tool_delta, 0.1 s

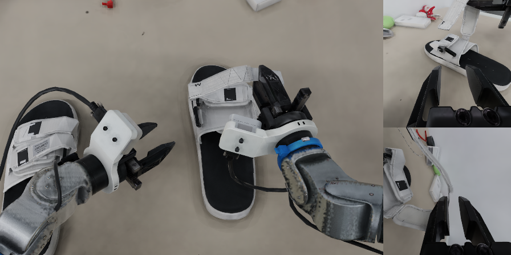R 98 513 334, -30 9 95, 17 -98 14, 17. L -45 570 270, 72 34 61, 65 -2 -76, 34. Camera 661, 0 89 45, 100 0 0

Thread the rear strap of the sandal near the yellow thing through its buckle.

R512495501510512482500 L500500500500500500501
